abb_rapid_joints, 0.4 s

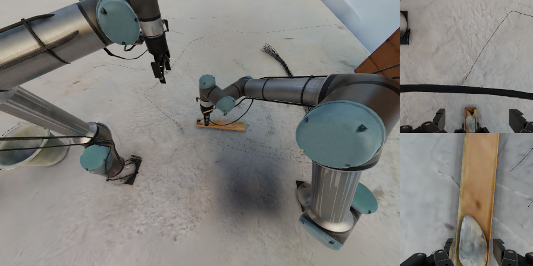R joints 136 -55 86 -121 -90 -50, 375 69 43, 0 -1 -100, -99 -10 0, 58. L joints 39 -98 92 -84 -90 38, 373 258 362, 0 0 -100, 100 2 0, 87. Camera -118 20 747, 49 10 -87, 14 -99 -3
T_ROB_R: MoveAbsJ [135.9,-55.0,86.4,-121.0,-90.1,-49.7], vmax, fine, tool0;
T_ROB_R: g_MoveTo 58.0;
T_ROB_L: MoveAbsJ [38.5,-97.9,91.5,-83.5,-90.1,37.8], vmax, fine, tool0;
T_ROB_L: g_MoveTo 87.0;

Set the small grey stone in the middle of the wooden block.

T_ROB_R: MoveAbsJ [134.6,-57.7,84.3,-116.4,-90.1,-51.0], vmax, fine, tool0;
T_ROB_R: g_MoveTo 57.4;
T_ROB_L: g_MoveTo 87.6;
